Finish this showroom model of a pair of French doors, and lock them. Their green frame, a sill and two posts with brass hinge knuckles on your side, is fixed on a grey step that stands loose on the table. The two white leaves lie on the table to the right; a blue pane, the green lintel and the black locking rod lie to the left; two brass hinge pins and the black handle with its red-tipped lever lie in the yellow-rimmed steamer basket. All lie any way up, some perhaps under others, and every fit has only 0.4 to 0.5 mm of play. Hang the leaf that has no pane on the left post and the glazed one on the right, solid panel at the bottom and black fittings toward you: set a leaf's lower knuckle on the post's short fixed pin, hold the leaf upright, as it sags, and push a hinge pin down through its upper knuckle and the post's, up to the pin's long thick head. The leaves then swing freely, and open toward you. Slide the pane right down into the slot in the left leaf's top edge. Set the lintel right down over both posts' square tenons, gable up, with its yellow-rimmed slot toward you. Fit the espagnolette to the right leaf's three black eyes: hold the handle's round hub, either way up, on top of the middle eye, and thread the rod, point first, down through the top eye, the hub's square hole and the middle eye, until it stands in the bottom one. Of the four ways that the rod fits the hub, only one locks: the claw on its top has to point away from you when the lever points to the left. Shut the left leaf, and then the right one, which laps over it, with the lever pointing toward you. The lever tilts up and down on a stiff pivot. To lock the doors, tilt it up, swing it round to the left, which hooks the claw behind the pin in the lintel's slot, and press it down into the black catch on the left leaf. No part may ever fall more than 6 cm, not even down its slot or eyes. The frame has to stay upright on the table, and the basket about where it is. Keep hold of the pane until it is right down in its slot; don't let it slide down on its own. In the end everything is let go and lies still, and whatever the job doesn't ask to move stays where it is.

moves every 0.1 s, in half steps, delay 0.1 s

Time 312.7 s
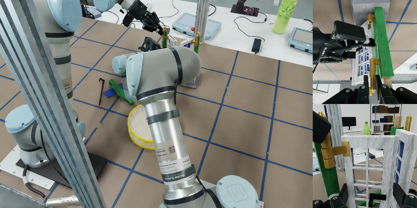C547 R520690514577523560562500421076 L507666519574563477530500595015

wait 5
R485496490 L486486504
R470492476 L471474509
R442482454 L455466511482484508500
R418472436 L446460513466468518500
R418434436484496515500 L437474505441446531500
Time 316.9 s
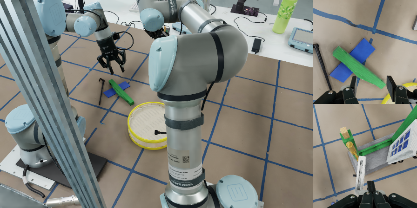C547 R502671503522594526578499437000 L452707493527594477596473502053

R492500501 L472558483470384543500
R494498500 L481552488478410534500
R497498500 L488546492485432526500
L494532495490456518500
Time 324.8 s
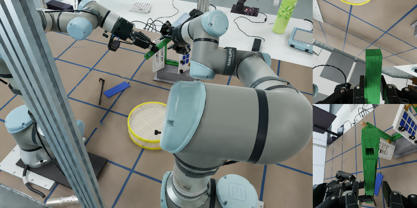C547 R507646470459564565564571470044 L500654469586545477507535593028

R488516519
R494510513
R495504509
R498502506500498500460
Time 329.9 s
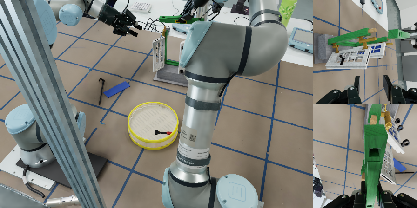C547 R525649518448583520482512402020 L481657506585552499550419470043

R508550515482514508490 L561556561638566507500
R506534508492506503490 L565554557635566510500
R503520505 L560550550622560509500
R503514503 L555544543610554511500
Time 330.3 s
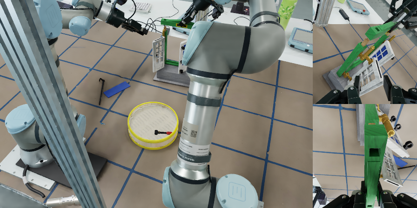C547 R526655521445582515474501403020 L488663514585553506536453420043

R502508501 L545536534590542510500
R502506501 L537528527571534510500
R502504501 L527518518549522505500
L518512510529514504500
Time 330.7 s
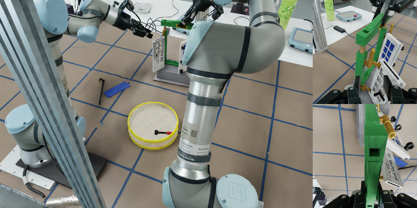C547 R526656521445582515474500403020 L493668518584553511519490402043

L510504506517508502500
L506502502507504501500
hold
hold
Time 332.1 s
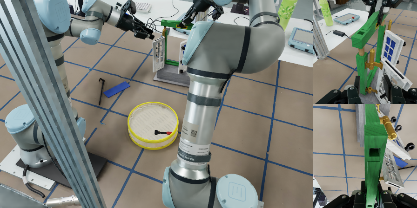C547 R526657521445582515473500404020 L495669519584553512515499401043

R498506499
R498504499
hold
hold
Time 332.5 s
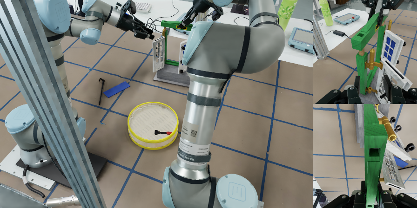C547 R526658521445582515472499404020 L495669519584553512515499401043

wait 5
R500500500
R500502500
R500504500
R500506500
R500508500
R500508500
R500508500
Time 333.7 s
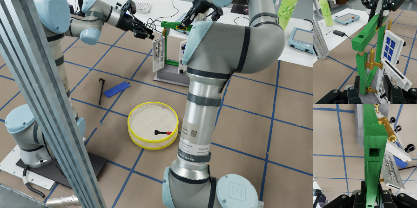C547 R526658521445582515472499404020 L495669519584553512515499401043

R500508500
R499508502
R499506502
R500506500
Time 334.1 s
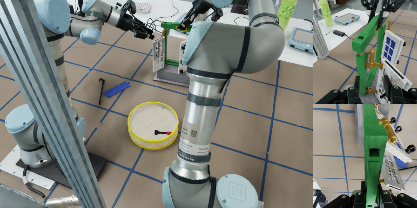C547 R526659521445582515472499404020 L495669519584553512515499401043

R500506500
R500506500
R500504500
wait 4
R500506500
R500508500
R500510500
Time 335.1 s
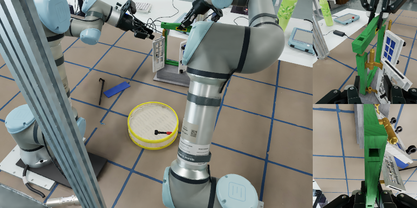C547 R526660521445582515472499404020 L495669519584553512515499401043

R500512500
R500510500
R500510500
R500508500
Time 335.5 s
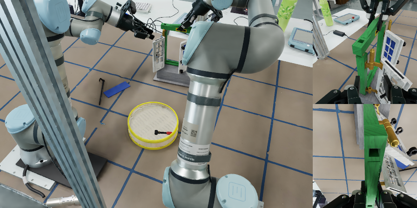C547 R526661521445582515472499404020 L495669519584553512515499401043

R500508500
R500508500
R500508500
R500506500
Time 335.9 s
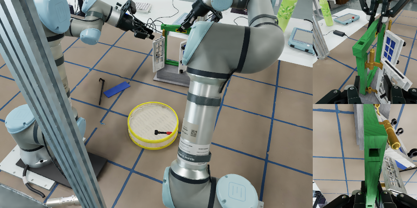C547 R526662521445582515472499404020 L495669519584553512515499401043

R500506500
R500506500
R500506500
R500508500
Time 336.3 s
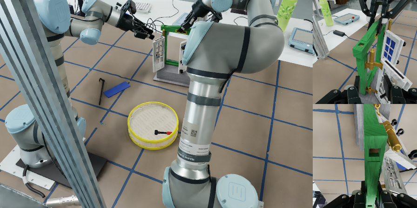C547 R526663521445582515472499404020 L495669519584553512515499401043

R500508500
R500506500
R500506500
hold
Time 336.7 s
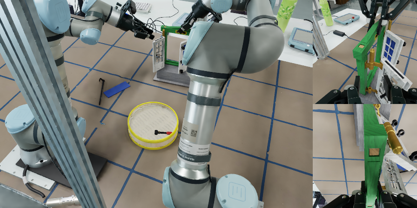C547 R526664521445582515472499404020 L495669519584553512515499401043

hold
hold
hold
R500500500500500500514
R500500500500500500514
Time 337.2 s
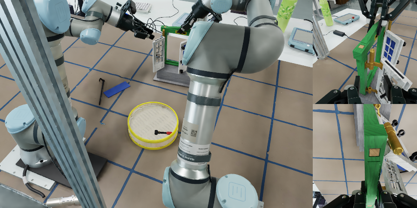C547 R526664521445582515472499404020 L495669519584553512515499401043

R500500500500500500514
R500500500500500500514
R500500500500500500511
hold
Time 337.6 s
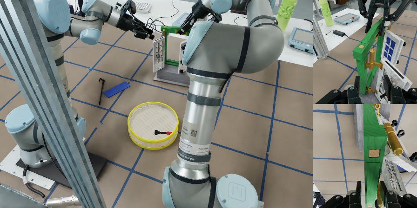C547 R526664521445582515472499404034 L495669519584553512515499401043

hold
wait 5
R510484498 L494508498506512502524
R520470496 L488516492513522506524
R535438488500504500500 L479528487523542510524
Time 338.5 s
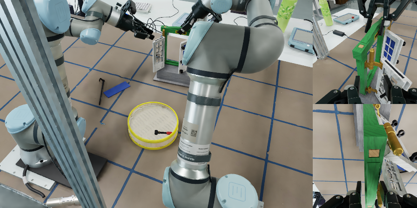C547 R526664521445582515472498404034 L495670519584553512514500401043

R546408481502508501500 L471538482531558514524
R515380468502516501500 L460550476541576517513
R481360454503522500500 L453560472547590520500
R435378435503528500466 L446570468552600522500
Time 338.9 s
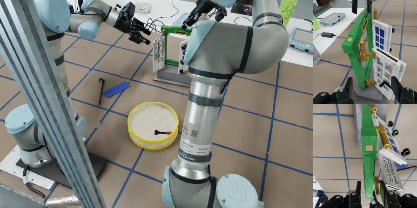C547 R530655519446582516469499405034 L492674517582557500492512401067

R397406417503530500466 L443576465554608523500
R388480409500532500466 L440578466557612523500
R391544406502534501490 L438578464557614523500
R403600417502534501480 L438578464558614525500
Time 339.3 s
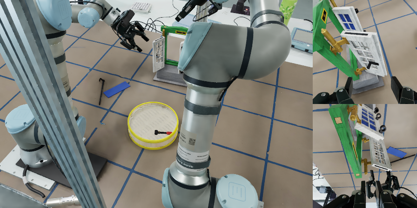C547 R520644511448582523458499409012 L485683514571568481450530419067

R415636428502534501500 L438578464557614526500
R426640454502530501500 L438580467557612526500
R433634476500526500500 L440580468557612526500
R446608495500520500500 L440580471557612526500
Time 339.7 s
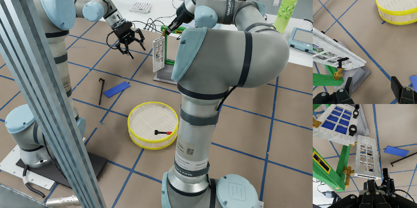C547 R509658502452582531446500416000 L477693510551581470417538459067

R454586507500512500500 L442582473557612526500
R460560515500508500500 L445584475557612526500
R462538519 L445586475557612526500
R453522526 L449586479556610528500
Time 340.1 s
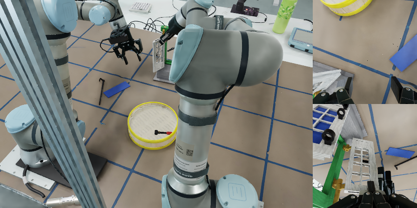C547 R503669503454582534441500419000 L470703506528592473406532510067

R448512532 L453582480556608528500
R445504542 L462576485551598524500
R442502548 L470570489545588521500
R447500554 L480560493535568518500
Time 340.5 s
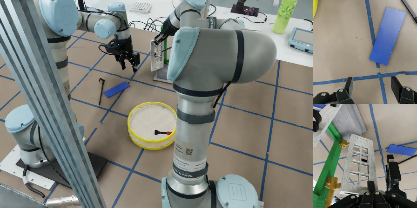C547 R497671506454582534440500420000 L465713504508599487418514556067

R453500560 L488552495526552512500
R464500556 L494536498516534509500
R473500548 L497526497509520505500
R482500535 L500514497506510502500
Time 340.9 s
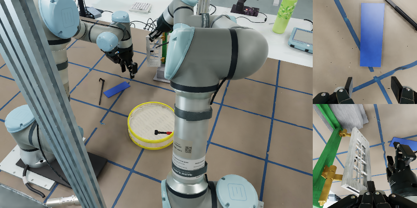C547 R491671513454582534440500420000 L463719504501600498434502575067

R490502523 L500508497
R494502513 L501506498
R498502506 L501504498
hold
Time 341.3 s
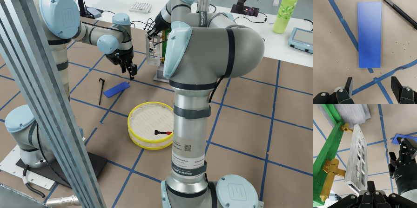C547 R490671516454582535440500420000 L462720504500600500436500577067

hold
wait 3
L500514500
L498528499
L500540500
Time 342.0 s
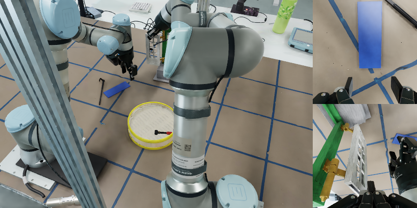C547 R490671516454582534440500420000 L463721503500600500436500577067

L500548500
L500548500
L500546500
L500540500
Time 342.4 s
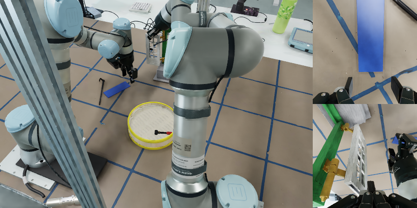C547 R490671516454582534440500420000 L463726503500600500436500577067

L500534500
L500526500
L500518500
L500512500
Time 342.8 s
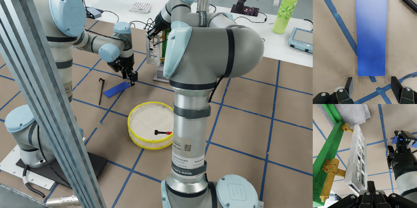C547 R490671516454582534440500420000 L463731503500600500436500577067

L500506500
hold
hold
hold
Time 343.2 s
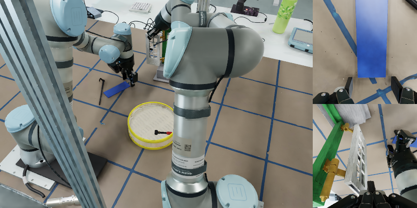C547 R490671516454582534440500420000 L463732503500600500436500577067

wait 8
L500500500498500499460
L500500500498500499460
L500500500500500500460
hold
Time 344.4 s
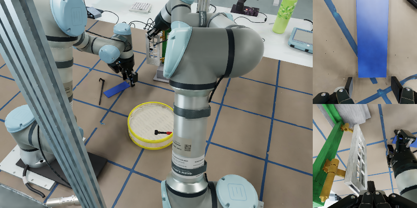C547 R490671516454582534440500420000 L463732503500600500436500577061

L499500502500500500460
L499500502500500500460
L499500502500500500460
L499500502500500500460
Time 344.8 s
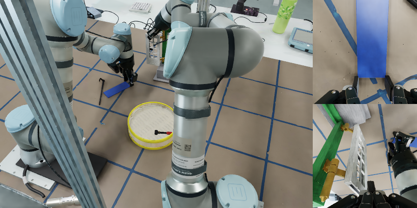C547 R490671516454582534440500420000 L463732503500600500436500577047

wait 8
R505488488 L500482500
R508478475 L500466500
R516460461489510506500 L502430501505498497490
R522444450477520514500 L505400504512496492490
R535436478455542527500 L518366510528490480490
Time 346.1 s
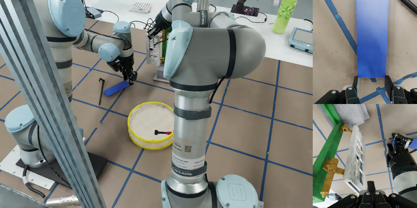C547 R491668514454582534439499421000 L462728503500600500436500577047

R545432510437558538500 L529340515542486470490
R550436549425572546500 L541324520554482463490
R553444579417580552500 L551312524562478456490
R551458593413584554500 L557306526568478453490
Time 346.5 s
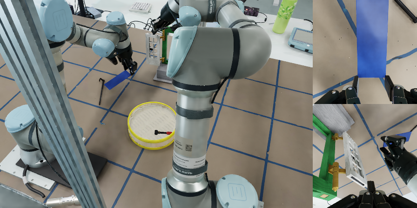C547 R495660514449582526426473438000 L465711505510598516432495573047

R549464602413584554500 L561304527569476452490
R545470598420576549500 L564302527570478450490
R538474590426570544500 L567300527570478450490
R532480573441556536500 L567300527570478450490
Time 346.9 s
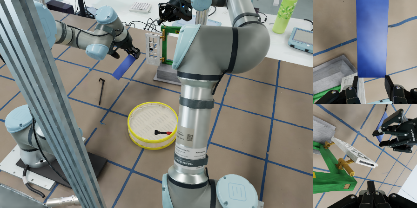C547 R501655525438577517422441480000 L472688509525586544423490563047

R525486559452544530500 L567298527570476450490
R518492540467530519500 L565298526570476450490
R510498525479518511500 L567298524570476450490
R507500514489510506500 L565298523570478450490
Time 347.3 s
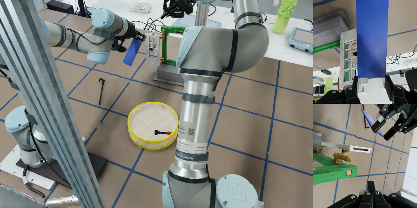C547 R504653533432571514429430509000 L480664513535563570415489552047

R503502508495504503500 L567298524570478450490
R502502504 L567304524568478450490
R502504501 L567308524566478452490
R502504501 L559362520560480457490
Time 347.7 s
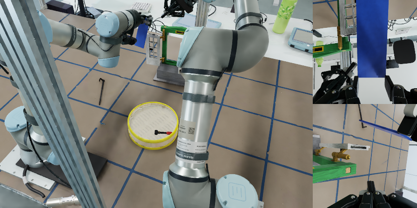C547 R505653534431571514431429513000 L488640517537532587409493541047

L549414517553482461490
L535470509538488472490
L523510504524492481490
L513520501515496489490
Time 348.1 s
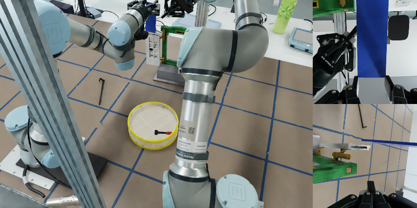C547 R505653534430571514431429514000 L494628520533507594406499533047

L507518498508498494490
L504510498
L503504497
L503502497
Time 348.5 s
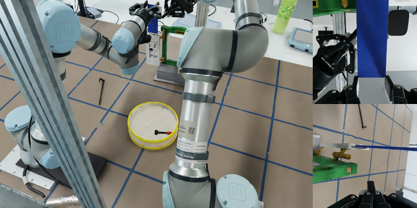C547 R505653534430571514431429514000 L495630520531501595405501531047

L503500497
L503500497
hold
hold
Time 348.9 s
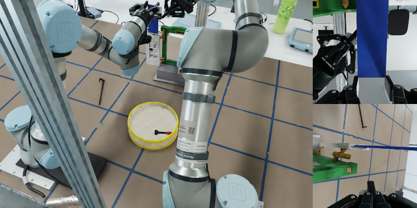C547 R505653534430571514431429514000 L495630520531501595405501531047

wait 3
L499506502500502500490
L499512502503506500490
L499510502
L499510502
L499508502
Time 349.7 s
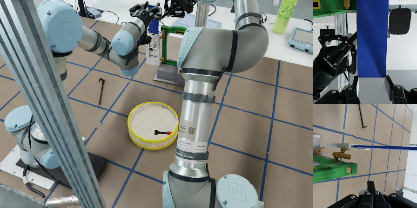C547 R505653534431571514431429514000 L496631520533500594406501533047

L499506502
L499504502
L499504502
hold
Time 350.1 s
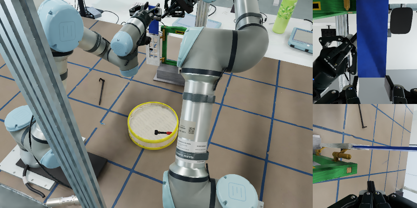C547 R505653534431571514431429514000 L496631520534499594406501534047

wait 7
L500502500
L500504500
L500506500
L500506500
L498508499
L498508499
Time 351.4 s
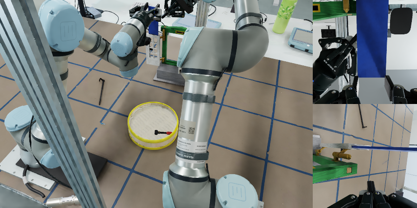C547 R505653534431571514431429514000 L495632520534499594406501534047

L500508500
L500508500
L500508500
L500508500
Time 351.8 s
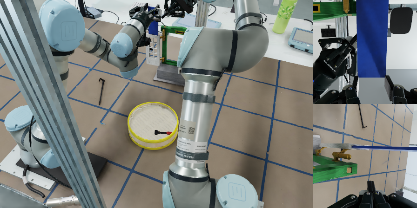C547 R505653534431571514431429514000 L495632520534499594406501534047

L500508500
L502508501
L502508501
L502508501
L502508501
L502508501
L502508501
L502508501
L502508501
L502508501
L502508501
L501504498
L500502497
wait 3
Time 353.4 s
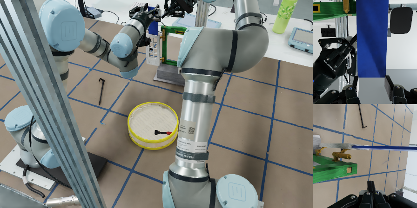C547 R505653534431571514431429514000 L495632519534499594406501534047

L498504499
L498504499
L500504500
L500506500
L502508501
L502508501
L502508501
L502508501
L502508501
